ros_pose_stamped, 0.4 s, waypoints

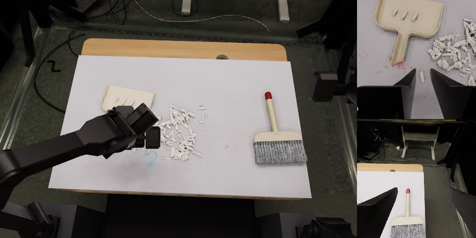R 352 -366 294, 78 2 -63, 3 -100 1, 86. L 266 150 69, 39 3 -92, 4 -100 -2, 24. Camera -1 -1 814, 40 1 -91, 4 -100 0
right_pose: {position: {x: 0.3516, y: -0.3662, z: 0.2935}, orientation: {x: -0.903, y: -0.014, z: -0.429, w: 0.002}}
right_gripper: {position: 0.0860}
left_pose: {position: {x: 0.2660, y: 0.1500, z: 0.0690}, orientation: {x: -0.979, y: -0.015, z: -0.201, w: 0.012}}
left_gripper: {position: 0.0240}

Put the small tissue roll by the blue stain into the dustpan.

right_pose: {position: {x: 0.3516, y: -0.3662, z: 0.2937}, orientation: {x: -0.903, y: -0.014, z: -0.429, w: 0.002}}
left_pose: {position: {x: 0.2318, y: 0.1471, z: 0.0387}, orientation: {x: -0.979, y: -0.038, z: -0.201, w: 0.016}}
left_gripper: {position: 0.0255}
